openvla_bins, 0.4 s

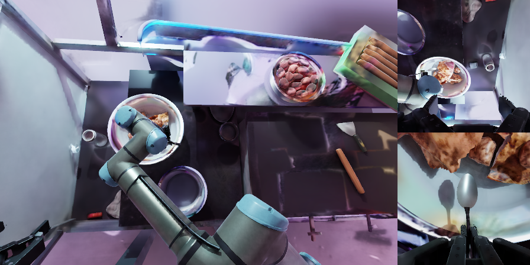R -142 49 875, 33 32 89, 29 -93 23, 8. L -373 198 388, -5 -27 96, -100 -3 -6, 88. Camera 993, 8 -22 -97

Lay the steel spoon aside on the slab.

140 125 114 136 104 135 1 128 128 128 128 128 128 255
